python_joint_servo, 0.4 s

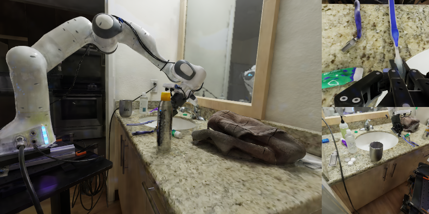R joints -23 49 -22 -76 9 82 -14, 418 -354 39, -55 35 -76, 54 84 -1, 12. Camera -213 -811 219, 80 58 -14, 59 -80 4
arm.servo_j([-0.402, 0.854, -0.377, -1.335, 0.164, 1.440, -0.252])
arm.gripper.move(0.012)

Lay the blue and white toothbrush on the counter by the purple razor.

arm.servo_j([-0.420, 0.914, -0.368, -1.281, 0.173, 1.447, -0.254])
arm.gripper.move(0.000)
